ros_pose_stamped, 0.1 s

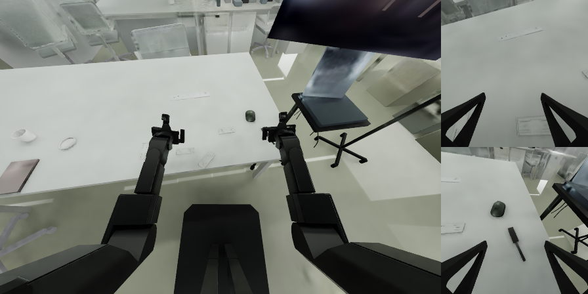R 613 -262 146, 85 -8 -51, 0 -99 15, 99. L 604 267 128, 83 7 -56, -1 -99 -14, 99. Base. Camera 218 22 650, 49 -1 -87, 0 -100 1
right_pose: {position: {x: 0.6131, y: -0.2619, z: 0.1464}, orientation: {x: 0.869, y: 0.039, z: 0.489, w: 0.066}}
right_gripper: {position: 0.0991}
left_pose: {position: {x: 0.6038, y: 0.2668, z: 0.1279}, orientation: {x: -0.883, y: 0.034, z: -0.465, w: 0.059}}
left_gripper: {position: 0.0989}
base: {forward: 0.0000, left: 0.0000, turn_left: 0.000}

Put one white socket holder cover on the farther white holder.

right_pose: {position: {x: 0.6133, y: -0.2619, z: 0.1466}, orientation: {x: 0.869, y: 0.039, z: 0.489, w: 0.066}}
base: {forward: 0.0101, left: 0.0005, turn_left: -0.004}
